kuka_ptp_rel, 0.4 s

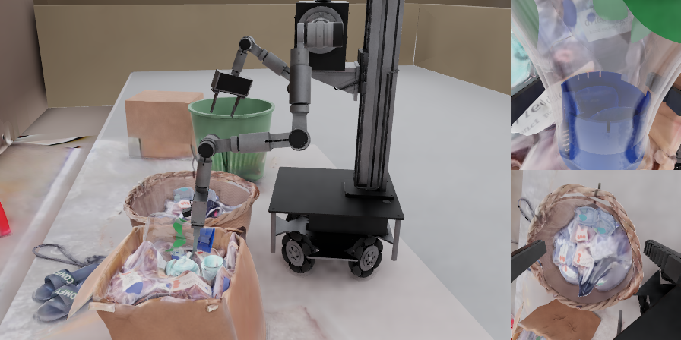R joints 122 -123 -90 -93 -33 105 56, 494 -137 601, 34 0 -94, -80 -53 -29, 92. L joints -88 -71 91 -85 -18 75 -10, 450 556 345, 14 2 -99, 17 -98 1, 92. Torso joints 355. Base. Camera 76 1938 1103, 12 -93 -34, -99 -13 0

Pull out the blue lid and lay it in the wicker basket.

L: PTP_REL {A1 0.09, A2 -0.20, A3 0.28, A4 -0.17, A5 0.36, A6 -0.12, A7 0.27}
L: GRIP(41.2)
